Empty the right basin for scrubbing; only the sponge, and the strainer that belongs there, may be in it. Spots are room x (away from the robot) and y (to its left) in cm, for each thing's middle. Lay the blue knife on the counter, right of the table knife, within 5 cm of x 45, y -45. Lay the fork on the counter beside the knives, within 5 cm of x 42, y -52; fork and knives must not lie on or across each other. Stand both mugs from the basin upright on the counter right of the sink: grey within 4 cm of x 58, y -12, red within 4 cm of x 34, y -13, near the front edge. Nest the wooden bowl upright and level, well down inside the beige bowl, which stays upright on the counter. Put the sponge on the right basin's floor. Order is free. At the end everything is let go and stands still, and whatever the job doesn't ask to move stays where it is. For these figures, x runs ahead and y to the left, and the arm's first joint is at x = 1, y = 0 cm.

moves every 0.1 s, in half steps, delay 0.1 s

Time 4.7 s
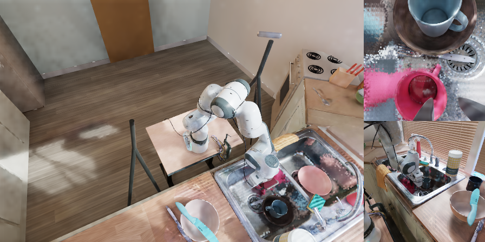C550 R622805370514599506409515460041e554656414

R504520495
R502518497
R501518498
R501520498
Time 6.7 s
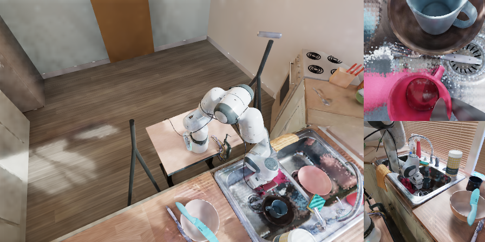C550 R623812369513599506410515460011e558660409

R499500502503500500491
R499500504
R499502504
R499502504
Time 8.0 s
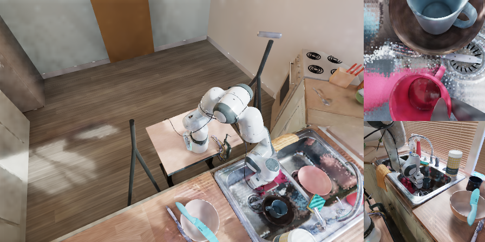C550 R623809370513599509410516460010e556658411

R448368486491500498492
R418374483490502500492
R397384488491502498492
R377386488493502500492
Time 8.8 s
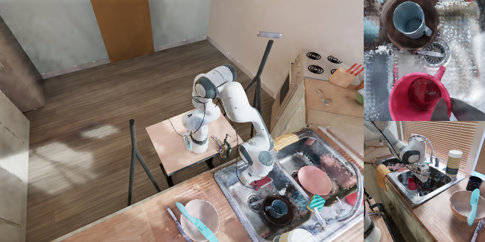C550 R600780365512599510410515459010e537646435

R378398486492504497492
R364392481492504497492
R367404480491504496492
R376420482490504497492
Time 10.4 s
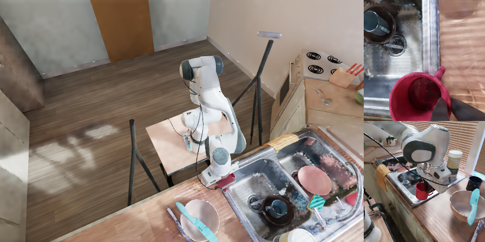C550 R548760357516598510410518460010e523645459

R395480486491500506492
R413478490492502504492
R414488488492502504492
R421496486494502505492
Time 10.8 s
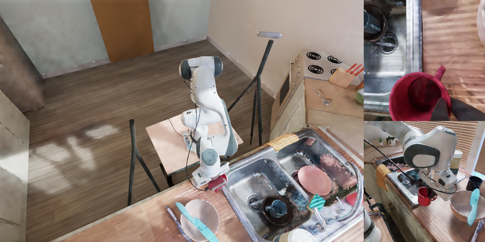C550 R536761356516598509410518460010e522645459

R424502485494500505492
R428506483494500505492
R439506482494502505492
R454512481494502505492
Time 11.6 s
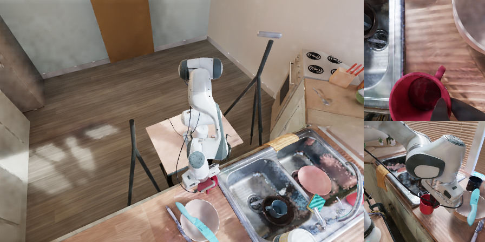C550 R526765355516598510410519460010e522645455

R482514487492502507492
R482514487492502507492
R484510488491502506492
R484510488491502506492
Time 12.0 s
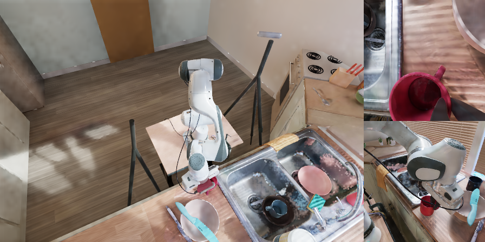C550 R525767355516598510410519459010e522645453

R484508488491502506492
R484508491494502505492
R484508491494502505492
R486508492494502505492
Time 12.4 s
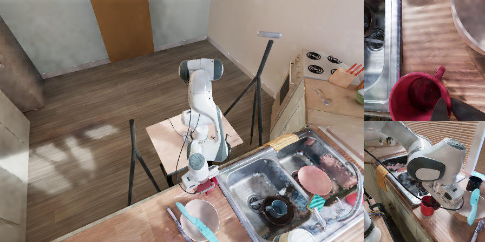C550 R525767355516598509410518459010e522645453

R486508492494502505492
R486508492494502505492
R500500500500500500492
hold
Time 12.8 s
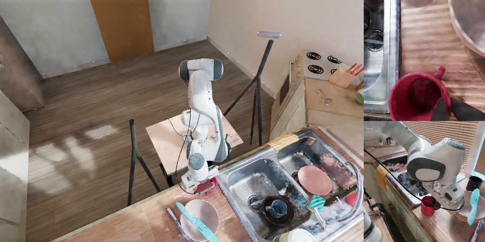C550 R525767354516598508410518459010e522645453

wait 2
R500500500500500500524
R500500500500500500524
R500500500500500500517
hold
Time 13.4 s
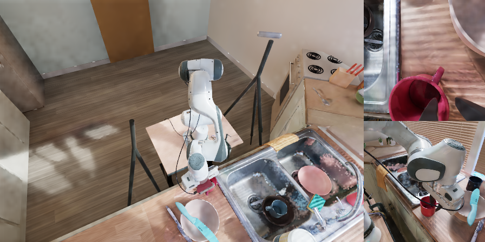C550 R525767354515598509410518460031e522645453

R501496498
R501496498
R501496498
R501496498
R501496498
R501496498
R501496498
R501496498
R500496500
R500496500
R500496500
R500496500
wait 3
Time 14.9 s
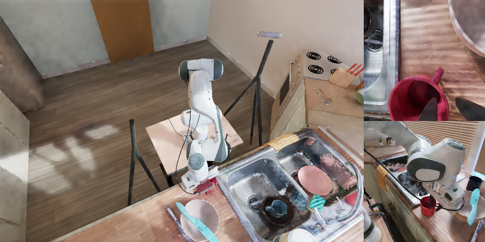C550 R525767354515598508410517459032e522645453

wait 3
R494456498
R486412495
R517394490502510501500
R550392487502522504500
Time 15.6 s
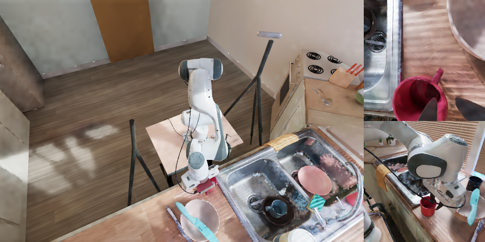C550 R525762353516598508411518459032e522645455

R579430492502532507500
R598468496504534508500
R605496496506534505500
R580508500506526502500
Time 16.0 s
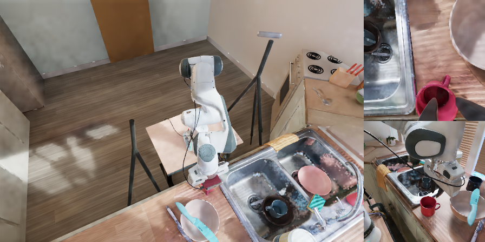C550 R534750351513599505406514470032e523646461

R578514496504528501500
R583518490504532501500
R595520486503536500500
R580520487503528500500
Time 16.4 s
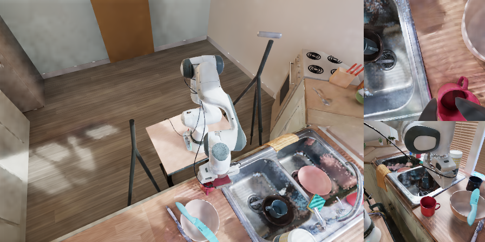C550 R545750351512599505402513482032e525646461

R581532486503528500500
R584540485503530500500
R593548482503534500500
R577544488504528498500
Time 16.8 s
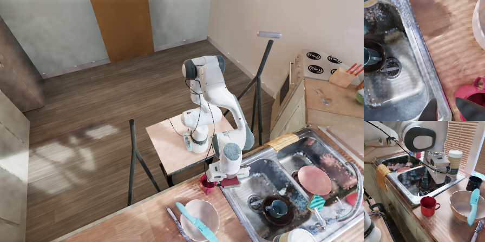C550 R556752350511599503401511494032e527645459

R578548489504528498500
R581552486504530498500
R591556486503534500500
R577546488504528498500
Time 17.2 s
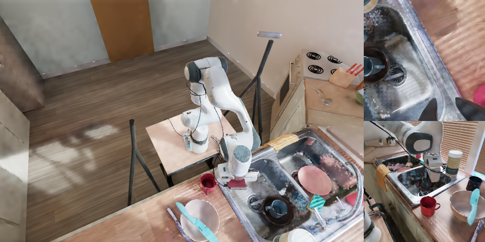C550 R566757349510599501401510506032e529645454

R581550488504528498500
R584550485504530498500
R593554482504534498500
R578546486504526498500
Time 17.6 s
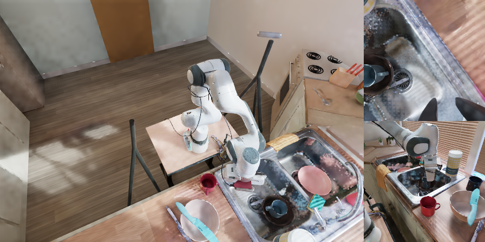C550 R576762349509600500402509518032e532644448

R581550486504526498500
R583552482504530498500
R592556481503534500500
R575548484504526501500
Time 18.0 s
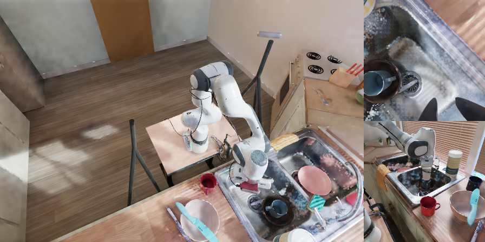C550 R586768348510600499405510531032e535645441

R576552485503526502500
R579556482503528502500
R587560480500532503500
R574552485502524501500
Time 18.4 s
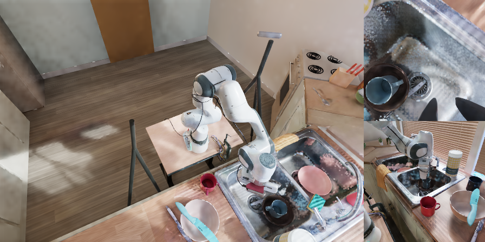C550 R596773347509600498410509542032e538646433

R578554486502524501500
R582556484502526501500
R592560484502532501500
R577552488503524500500
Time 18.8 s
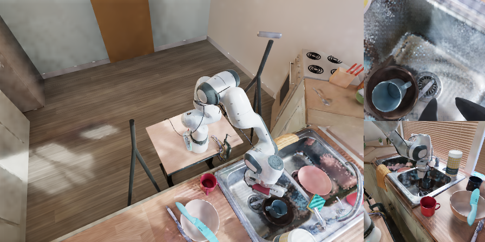C550 R606778346507600496415508553032e541648425

R581556488503524500500
R584558485500528500500
R586560485500530500500
R574554488500526500500
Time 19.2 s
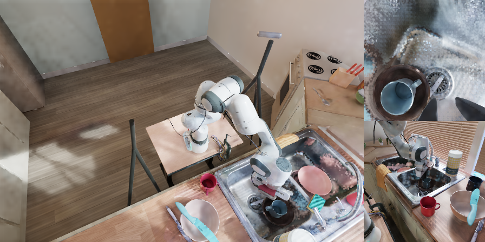C550 R616783345507600496422508562032e545652417

R567554488502522501500
R556550485500520500500
R551546486500518500500
R547542488500518500500
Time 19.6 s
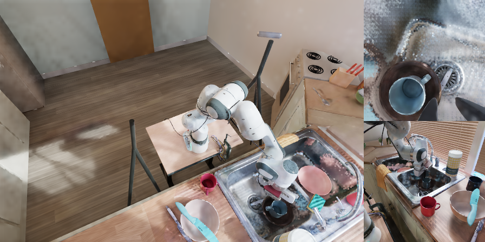C550 R625788344506600495429508570032e550656411

R542538491499516502500
R536536492499514502500
R532534494499512502500
R529532494499510502500
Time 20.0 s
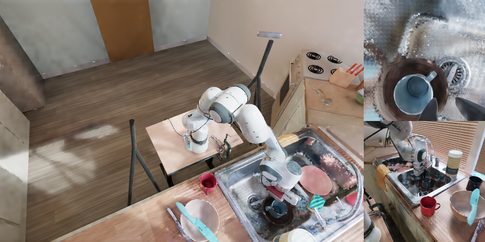C550 R629791343506600495433508574032e553658408

R528532493499510502500
R528532493499510502500
R522530494500508500500e534520491
R516528495502506501500e530518493
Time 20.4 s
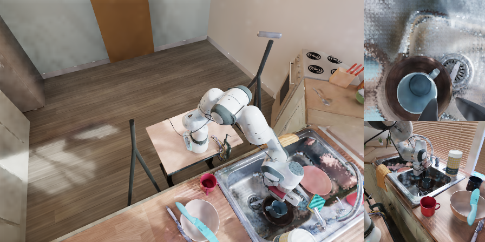C550 R632792343506600494435508575032e555660407

R514526498502506501500
R515522504503506500500
R514522505503506500500
R512522504504506498500
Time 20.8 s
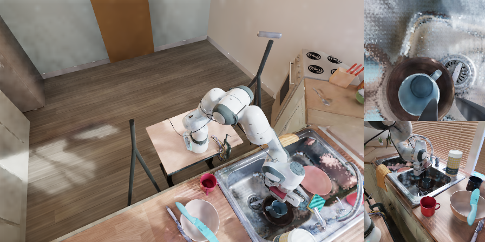C550 R632793342504600493435508576032e557660407

R512520504504506498500
R512516501
R507510500
R504502498
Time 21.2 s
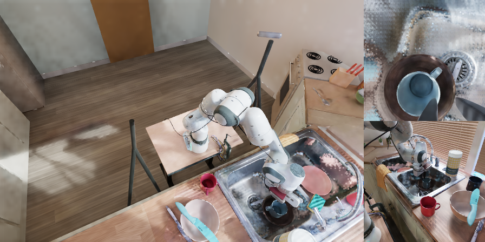C550 R634795343505600495437507577032e558662406

hold
R497494500
R496494502
R496496502
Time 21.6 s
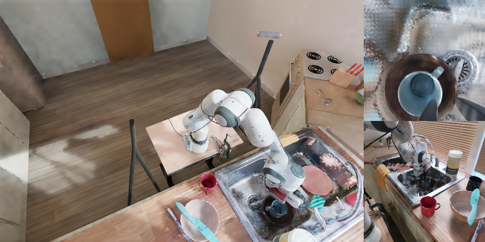C550 R634796342505600495437507578032e559662406

R496496502
R496496502
R496496502
R496496502
R496496502
R496496502
R495496504
R495498504
R495500504
R495502504
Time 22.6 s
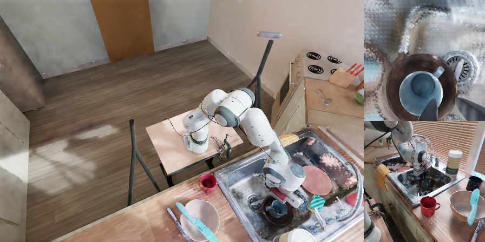C550 R634795342505600494437508578032e558662406

R496502505
R498500503
hold
hold
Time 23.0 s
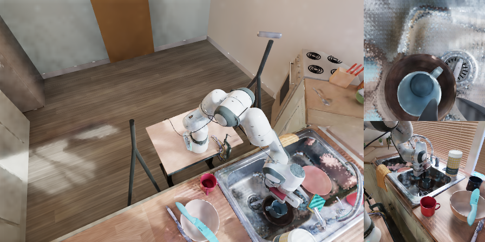C550 R634795342505600495437507578032e558662406

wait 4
R502516497500500500509
R506530495499500502509
R508546493
R510556490
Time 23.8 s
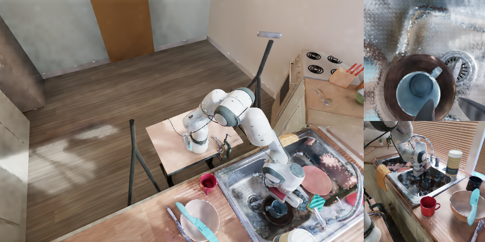C550 R634796343505600495437507578040e558662406

R511560488
R512550487e535528484
R514544485e536526489
R516536485
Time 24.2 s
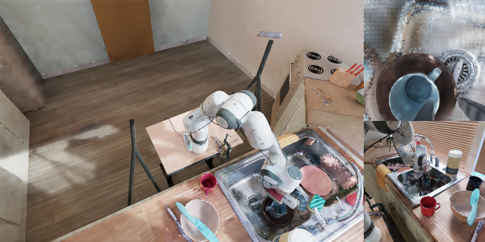C550 R633802343504600495438506578040e560664404

R520532487
R520532487
R519534484
R518536483
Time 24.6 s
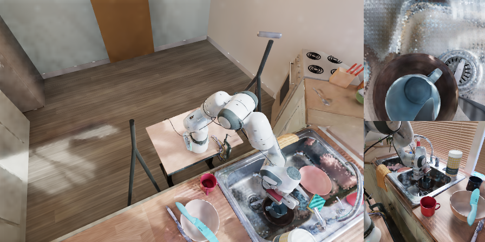C550 R633805343504600495438507578040e563665404

R519532484
R519528484e530524493
R521522486e528520496
R521518486
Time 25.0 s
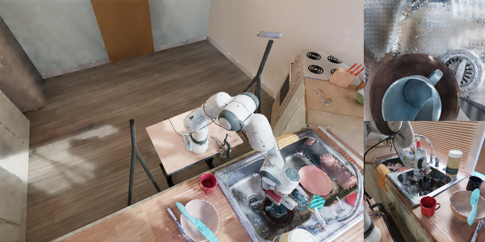C550 R632807343504600495439507579040e564667403

R521516486
R519514484498494499500
R514516485
R510514490
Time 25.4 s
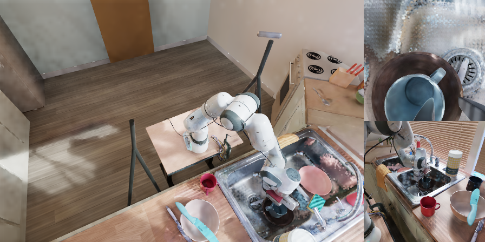C550 R634808342504600494438507578040e566667404

R506510495
R503502500
R502496501
R499492502
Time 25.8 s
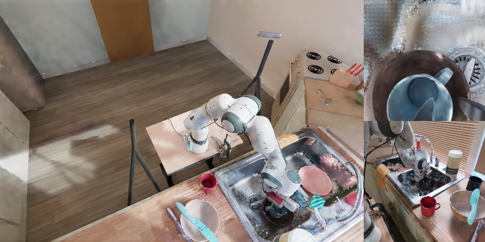C550 R635810341504600494437507577040e567669402

R496492502
R495494504
R495494504
R495494504
R495494504
R495494504
R494496505
R494498505
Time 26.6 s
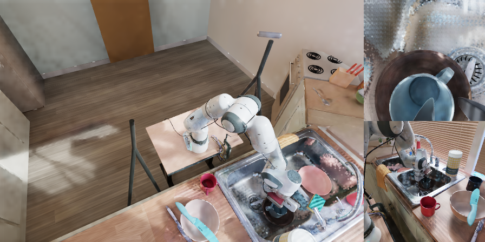C550 R636809340505600494437508577040e567669402

R494500505
R494500505
R496500505
hold
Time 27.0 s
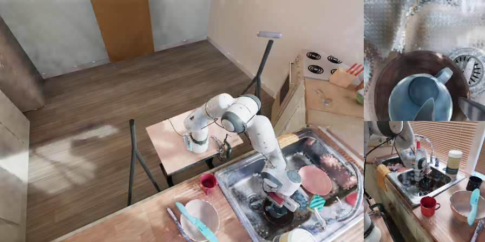C550 R635809341505600494437508577040e567669403

hold
hold
hold
R500500500500500500460
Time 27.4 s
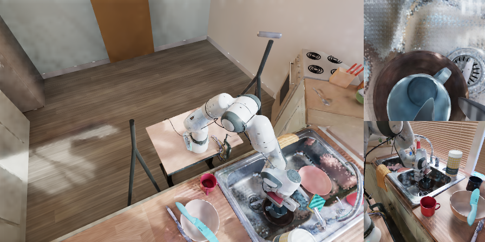C550 R635809341505600494437508577040e567669403

R500500500500500500460
R500500500500500500475
R499502502500500500494
R502504501501500498494
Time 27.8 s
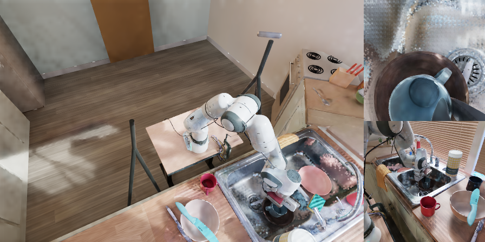C550 R635809341505600494437508577008e567669403

R502502501501500498494
hold
hold
hold
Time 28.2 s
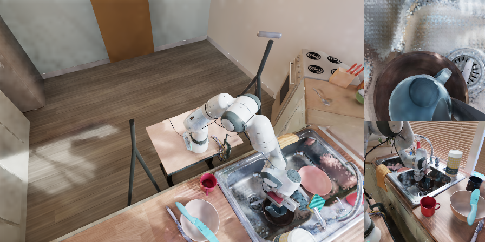C550 R635809341505600494437508577008e567669403

hold
hold
hold
hold
hold
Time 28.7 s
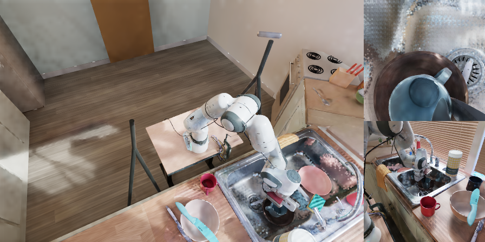C550 R635809341505600494437508577008e566669403

hold
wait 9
R501458498
R501412498
R480374490
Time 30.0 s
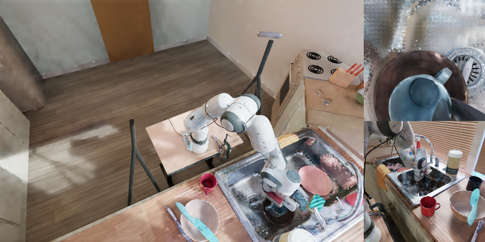C550 R635808341505600495437508577007e565668403

R454342481
R450366480
R425372476
R409384474
